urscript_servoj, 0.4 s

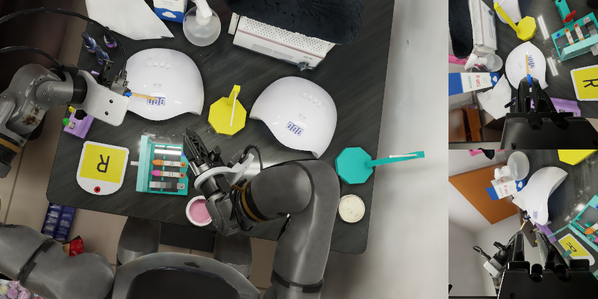R joints -117 -21 129 -39 -98 -17 76, 262 40 155, 74 55 -37, -48 5 -88, 20. L joints -72 84 -71 7 -29 -14 -59, 319 169 165, 29 -55 -78, -87 18 -45, 5. Camera 146 30 859, 15 -9 -99, 17 -98 11
servoj([-2.0406, -0.3739, 2.2468, -0.6743, -1.7132, -0.3031, 1.3212]) # right
rq_move(193) # right
servoj([-1.2643, 1.4730, -1.2316, 0.1277, -0.5136, -0.2392, -1.0327]) # left
rq_move(239) # left

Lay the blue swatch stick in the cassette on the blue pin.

servoj([-2.0396, -0.3727, 2.2468, -0.6780, -1.7133, -0.3031, 1.3230]) # right
rq_move(189) # right
servoj([-1.1889, 1.3921, -1.1380, 0.1515, -0.7244, 0.0048, -1.1224]) # left
rq_move(252) # left
